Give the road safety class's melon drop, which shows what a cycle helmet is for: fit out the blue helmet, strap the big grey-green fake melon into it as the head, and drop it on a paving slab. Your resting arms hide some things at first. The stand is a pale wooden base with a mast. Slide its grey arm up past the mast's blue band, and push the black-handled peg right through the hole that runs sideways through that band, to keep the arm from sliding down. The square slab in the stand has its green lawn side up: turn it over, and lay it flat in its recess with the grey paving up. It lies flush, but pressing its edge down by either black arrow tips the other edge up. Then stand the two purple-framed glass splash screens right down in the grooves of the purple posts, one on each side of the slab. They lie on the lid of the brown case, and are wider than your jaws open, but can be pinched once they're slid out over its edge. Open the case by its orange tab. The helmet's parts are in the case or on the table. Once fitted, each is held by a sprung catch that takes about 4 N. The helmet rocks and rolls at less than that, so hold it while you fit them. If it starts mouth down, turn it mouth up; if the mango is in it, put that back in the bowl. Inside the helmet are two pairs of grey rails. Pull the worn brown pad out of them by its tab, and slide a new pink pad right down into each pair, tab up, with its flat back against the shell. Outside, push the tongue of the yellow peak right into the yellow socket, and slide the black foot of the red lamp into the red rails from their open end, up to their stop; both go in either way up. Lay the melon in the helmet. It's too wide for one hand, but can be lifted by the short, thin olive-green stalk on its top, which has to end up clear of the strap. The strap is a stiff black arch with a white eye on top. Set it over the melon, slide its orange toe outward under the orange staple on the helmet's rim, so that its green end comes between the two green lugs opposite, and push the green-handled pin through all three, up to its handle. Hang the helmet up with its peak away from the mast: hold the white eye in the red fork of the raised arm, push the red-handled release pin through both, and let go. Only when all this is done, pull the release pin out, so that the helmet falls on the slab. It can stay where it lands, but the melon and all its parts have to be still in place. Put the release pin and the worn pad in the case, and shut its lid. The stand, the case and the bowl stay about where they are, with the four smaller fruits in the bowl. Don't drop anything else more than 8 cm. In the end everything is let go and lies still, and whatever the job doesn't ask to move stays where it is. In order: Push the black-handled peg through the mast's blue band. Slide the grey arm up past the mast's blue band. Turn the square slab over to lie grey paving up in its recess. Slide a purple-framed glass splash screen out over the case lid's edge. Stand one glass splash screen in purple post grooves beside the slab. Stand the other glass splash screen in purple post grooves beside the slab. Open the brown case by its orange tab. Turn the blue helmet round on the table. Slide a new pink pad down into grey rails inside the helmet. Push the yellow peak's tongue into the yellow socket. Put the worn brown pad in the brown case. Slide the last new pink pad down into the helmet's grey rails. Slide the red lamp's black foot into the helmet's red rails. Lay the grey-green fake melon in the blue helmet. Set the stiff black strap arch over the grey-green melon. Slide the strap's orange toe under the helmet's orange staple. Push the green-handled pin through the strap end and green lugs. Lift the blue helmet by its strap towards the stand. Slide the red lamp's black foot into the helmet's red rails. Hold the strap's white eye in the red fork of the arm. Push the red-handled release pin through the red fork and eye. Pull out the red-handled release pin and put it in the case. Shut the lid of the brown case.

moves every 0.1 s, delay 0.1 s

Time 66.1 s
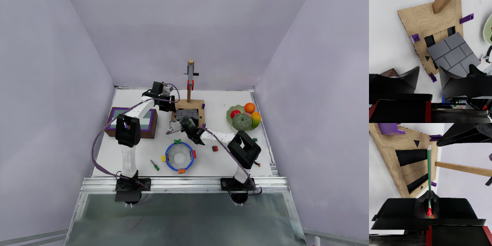C560 R512717386483552584501415553006 L480722405552578536584461462059

R503503511506504501495
R503502511506504501495
R504501510506504501495
R504499510506504501495
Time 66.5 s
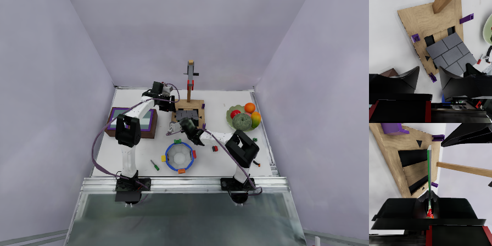C560 R511720386483551584501415552006 L480722405552578536584461462059

R504496510506504501495
R503494510506504501495
R504494510506504500495
R504495510505504500495
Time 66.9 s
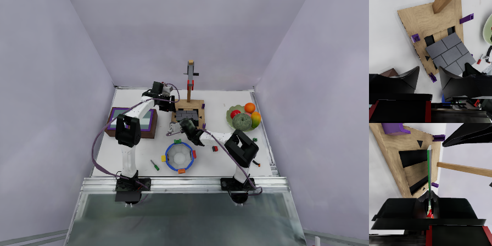C560 R511720386483551585501414552006 L480722405552578536584461462059

R504495509505504500495
R503495507504503500495
R500494504503502501495
R498495502
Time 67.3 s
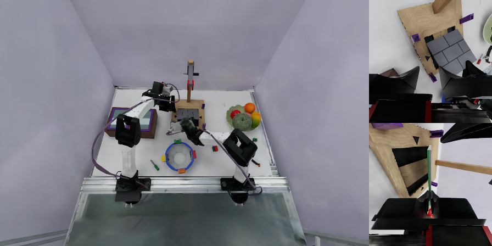C560 R513720388486548587502413549006 L480722405552578536584461462059

R498497501
R498498500
R498499500
R498499500
R498499500
R498499500
R498499500
R498499500
R498499500
R498499500
hold
